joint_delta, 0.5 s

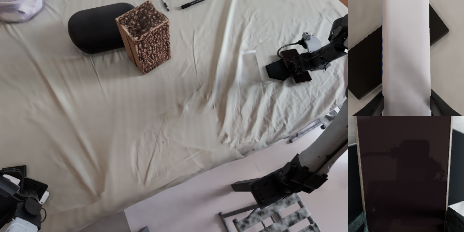R joints -46 125 92 -46 -10 -33, 336 -588 26, 25 -2 -97, -20 -98 -4, 73. L joints 25 86 39 -8 -14 -14, 297 466 63, 40 46 -79, 70 -71 -6, 38. Camera 119 56 708, 32 -14 -94, -41 -91 0

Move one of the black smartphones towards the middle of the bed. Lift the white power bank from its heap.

R498477576399499497460 L499445575364496495462
